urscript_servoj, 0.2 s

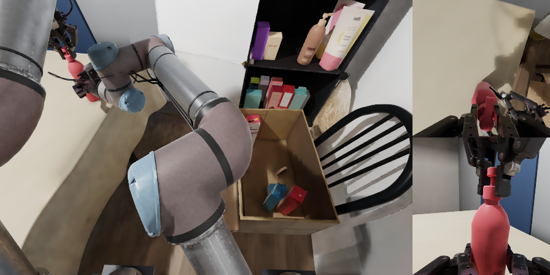R joints 124 -39 41 8 69 -3, 655 473 96, 55 81 -18, 83 -56 0, 49. L joints 97 -59 43 -72 -89 182, 663 474 191, -4 2 -100, 11 -99 -2, 26. Camera 72 -12 559, 57 3 -82, 2 -100 -2
servoj([2.1720, -0.6824, 0.7209, 0.1408, 1.2050, -0.0564]) # right
rq_move(113) # right
servoj([1.6976, -1.0293, 0.7573, -1.2631, -1.5523, 3.1729]) # left
rq_move(179) # left

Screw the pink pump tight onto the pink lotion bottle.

rq_move(228) # right
servoj([1.6986, -1.0361, 0.7734, -1.2783, -1.5549, 3.1728]) # left
rq_move(255) # left
